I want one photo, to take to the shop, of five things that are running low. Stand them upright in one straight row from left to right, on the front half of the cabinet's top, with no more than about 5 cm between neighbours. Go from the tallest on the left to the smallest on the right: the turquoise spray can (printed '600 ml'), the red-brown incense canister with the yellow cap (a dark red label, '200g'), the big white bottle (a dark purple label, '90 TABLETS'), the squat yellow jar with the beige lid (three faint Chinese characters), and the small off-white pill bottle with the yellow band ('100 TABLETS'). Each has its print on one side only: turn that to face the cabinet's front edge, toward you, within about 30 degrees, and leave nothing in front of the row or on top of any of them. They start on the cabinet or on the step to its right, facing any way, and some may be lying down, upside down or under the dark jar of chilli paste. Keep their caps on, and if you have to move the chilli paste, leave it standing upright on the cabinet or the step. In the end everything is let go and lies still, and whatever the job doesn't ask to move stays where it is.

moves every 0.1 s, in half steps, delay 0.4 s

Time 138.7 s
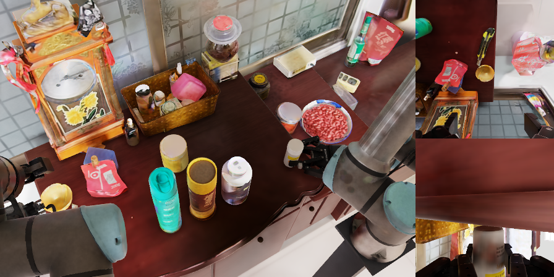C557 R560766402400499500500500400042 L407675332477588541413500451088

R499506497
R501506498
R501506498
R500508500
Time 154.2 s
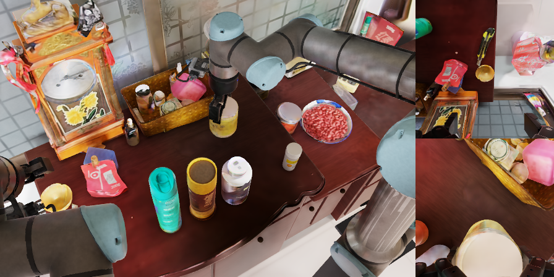C557 R511729418501600499528500596081 L407675332477588541413500451088

R504494502500448500490
R503496504500472500490
R501496503500486500490
R501496503500494500490
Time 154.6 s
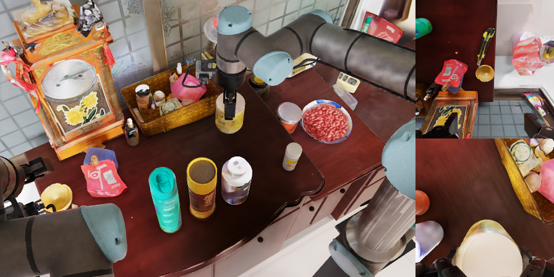C557 R513728419501600500491501600081 L407675332477588541413500451088

R501496503
R501496503
hold
hold
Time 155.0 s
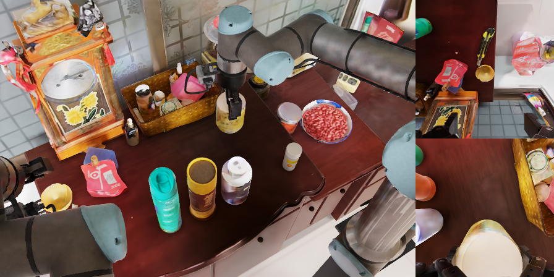C557 R513727419501600499479501598081 L407675332477588541413500451088

hold
hold
hold
R508508493502496501490
